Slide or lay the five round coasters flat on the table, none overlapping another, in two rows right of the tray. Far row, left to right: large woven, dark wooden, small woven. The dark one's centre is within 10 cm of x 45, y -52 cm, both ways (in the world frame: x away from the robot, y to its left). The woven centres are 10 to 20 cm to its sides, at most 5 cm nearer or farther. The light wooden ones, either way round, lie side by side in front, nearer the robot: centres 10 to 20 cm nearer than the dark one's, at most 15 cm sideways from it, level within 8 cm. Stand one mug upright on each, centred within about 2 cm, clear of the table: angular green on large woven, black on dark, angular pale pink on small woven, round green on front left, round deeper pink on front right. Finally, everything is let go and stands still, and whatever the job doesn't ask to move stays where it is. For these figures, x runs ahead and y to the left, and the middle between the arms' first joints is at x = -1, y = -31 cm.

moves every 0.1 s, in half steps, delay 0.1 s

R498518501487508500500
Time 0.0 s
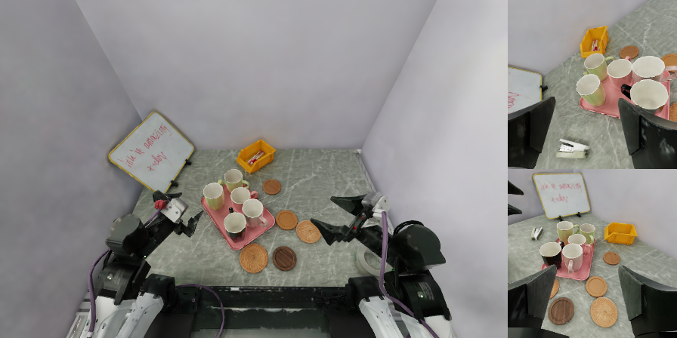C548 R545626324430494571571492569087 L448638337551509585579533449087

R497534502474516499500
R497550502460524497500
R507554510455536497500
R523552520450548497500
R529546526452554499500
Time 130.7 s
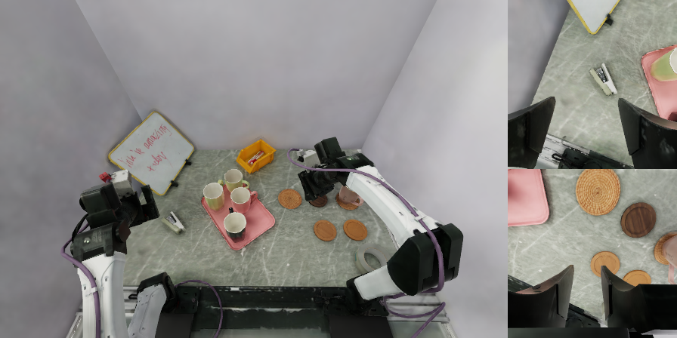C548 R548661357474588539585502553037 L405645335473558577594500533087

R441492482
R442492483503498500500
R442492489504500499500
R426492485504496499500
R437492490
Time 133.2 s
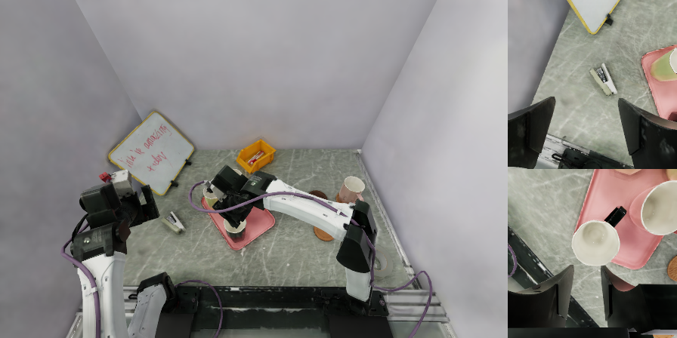C548 R479664335459588524553502585037 L405645335473558577594500533087

R464500495
R480504500
R492506506504506499500
R496508508504506499500
R497514510506508501500
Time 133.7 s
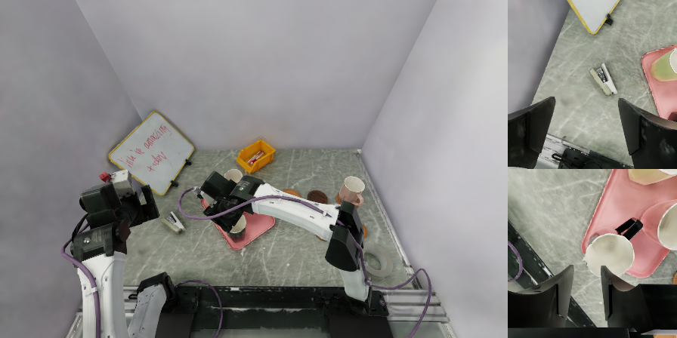C548 R473666332459589522550502587037 L405645335473558577594500533087

R497520510504508499500
R499524508504508499500
R496516508506506501500
R496512508504506502500
R498506507503508500500
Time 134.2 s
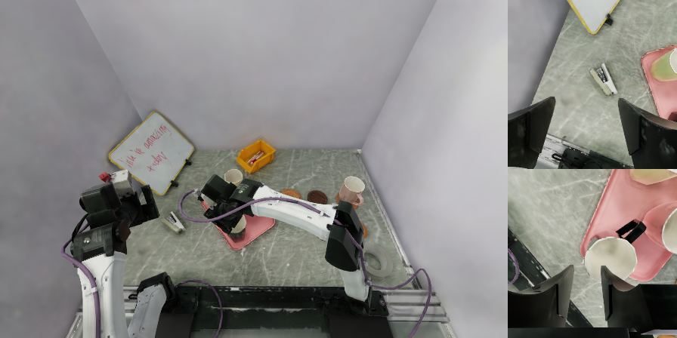C548 R473670332459589522550502587037 L405645335473558577594500533087

R498498507504508502500
R498496507506508501500
R498496507504506499500
R500498507504506499500
R500498507504506499500
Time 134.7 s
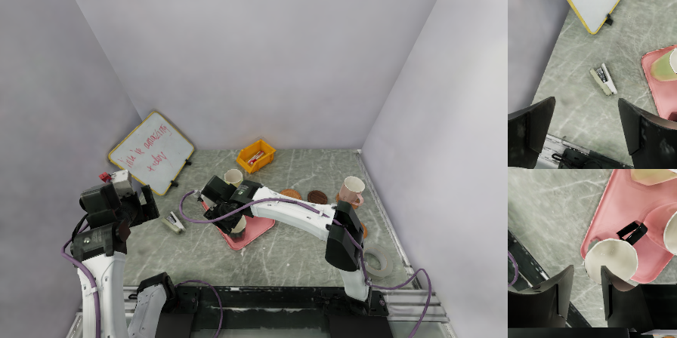C548 R473671333459588522550502587037 L405645335473558577594500533087

R500498507504506499500
R500498507504506499500
R500498507504506499500
R500498507504506499500
R501498504503506500500
R501498504
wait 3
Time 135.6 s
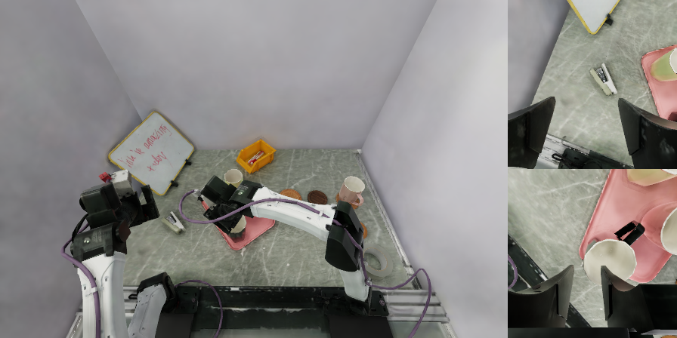C548 R473671333459588524551500586037 L405645335473558577594500533087

R499514498500504500500
R498530497
R498550497
R496560498
R493556500
R490550503
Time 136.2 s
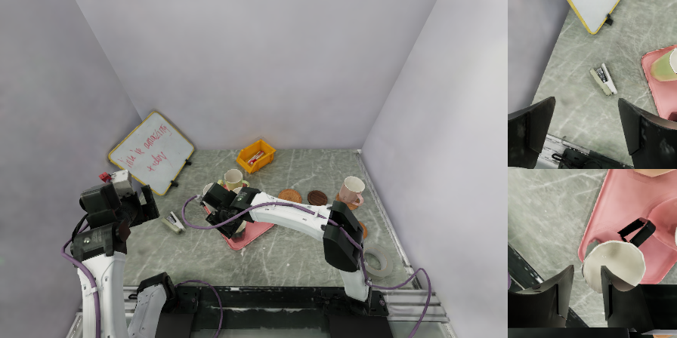C548 R474679332461589524553500585037 L405645335473558577594500533087

R488530504
R488518504
R491506504501500502463
R494506502500500500463
R497508500500500497476
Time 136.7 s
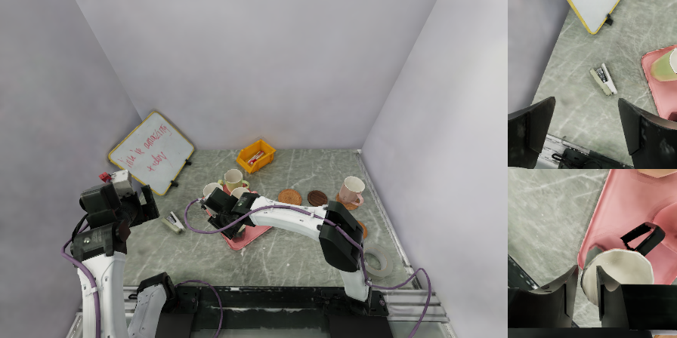C548 R473683333459588525553501585016 L405645335473558577594500533087

R498506501500500497495
R498508501500500497495
R498508501500500497494
R498480501
R498454501
R512412499
R522370496503502500494
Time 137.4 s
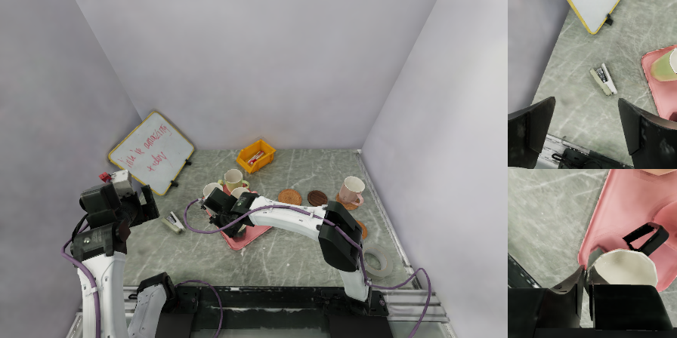C548 R473682332461589524553500585007 L405645335473558577594500533087

R548376497504506505494
R572394496505508506494
R598414497505512506494
R583434500505510506494
R583452517506516505494
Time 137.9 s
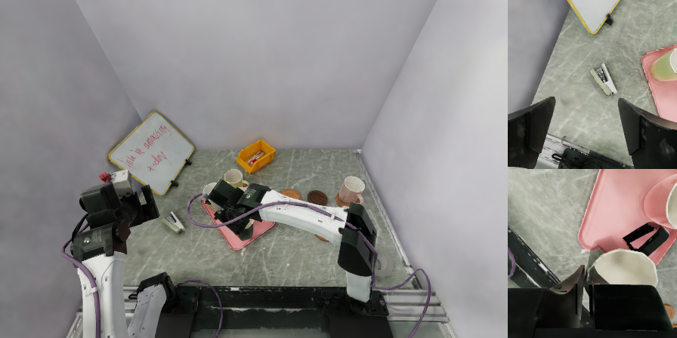C548 R482670329463590524555501584007 L405645335473558577594500533087

R581466531506520505494
R590474537506522505494
R572466539508520507494
R566458548510522510494
R563458553511524512494
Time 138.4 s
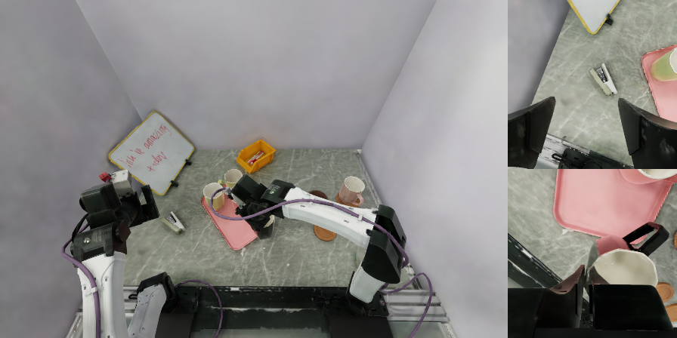C548 R498669332468591526564500577007 L405645335473558577594500533087

R576466558509528508494
R564468552510524507494
R561466557510524507494
R559468558510524507494
R568470567510528507494
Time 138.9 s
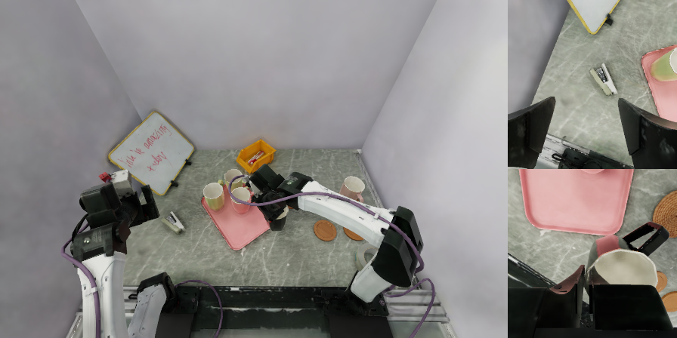C548 R509668340472591532575500567007 L405645335473558577594500533087

R559468558510524507494
R559468561510524507494
R557466562510524507494
R565468569512528506494
R556468561512524506494
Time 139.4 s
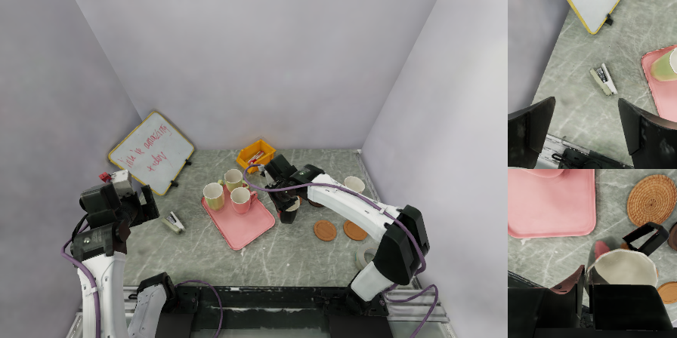C548 R521669349477591535584500554007 L405645335473558577594500533087

R555468563512524506494
R553468567512522506494
R563468577511526504494
R551468571511522504494
R549466575512522503494
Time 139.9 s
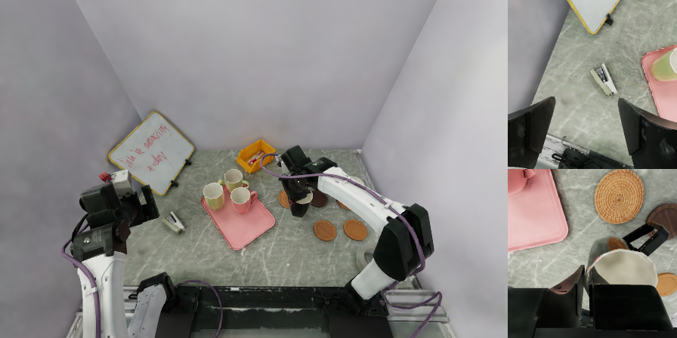C548 R535669360485591539593500537007 L405645335473558577594500533087

R549464575512520503494
R560462583514522505494
R554462575512520503494
R560466573512520503494
R559468571512518503494
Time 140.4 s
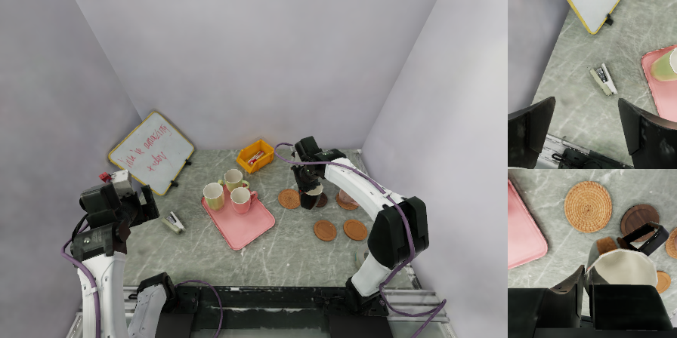C548 R544669369490591541597500524007 L405645335473558577594500533087

R567470575511520502494
R556470568511516502494
R557484565513516500494
R555498559513514500494
R556504561513514500494
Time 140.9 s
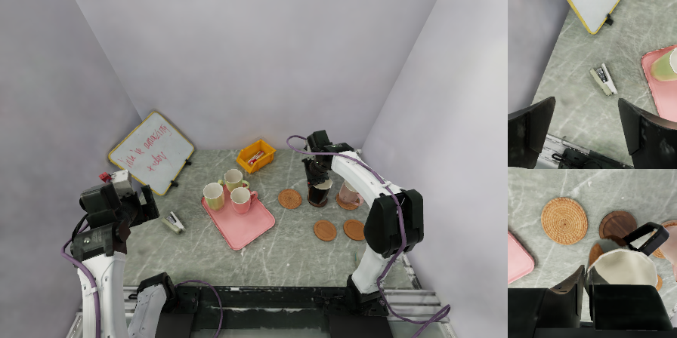C548 R555671377495591542599500512007 L405645335473558577594500533087

R543516553513510500494
R528524541513504500494
R509528528513498500494
R501526522510496500494
R500512523510494500494
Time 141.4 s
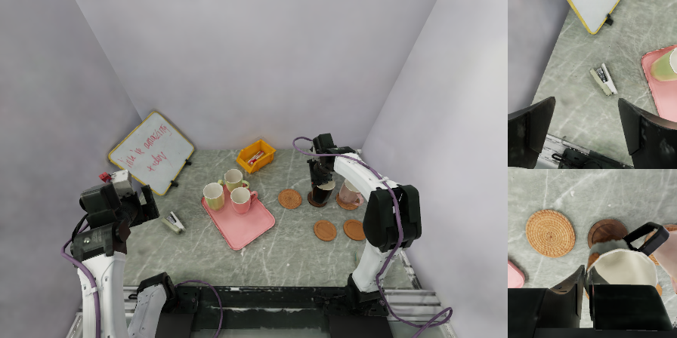C548 R560678381497590543600500506007 L405645335473558577594500533087

R500506523513494500494
R500504520513494500494
R502506516510494500494
R502496516510494500494
R500496517510496500494
